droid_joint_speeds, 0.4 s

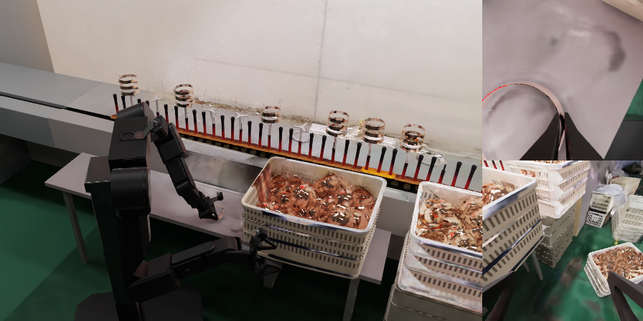R joints 2 5 -2 -112 -5 -1 41, 557 -239 280, 93 -3 -36, -3 -100 0, 99. L joints 19 -48 -84 98 84 51 7, 395 279 26, 57 2 -82, 1 -100 -2, 6. Torso joints 40. Base. Camera 289 -1304 1425, 12 82 -56, 99 -14 0

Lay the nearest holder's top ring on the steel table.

[0.00, 0.00, 0.00, 0.00, 0.00, 0.00, 0.00, 0.01, 0.00, 0.00, 0.00, -0.01, -0.02, -0.02, 0.00, 0.66, 0.000, 0.000, 0.000, 0.000]
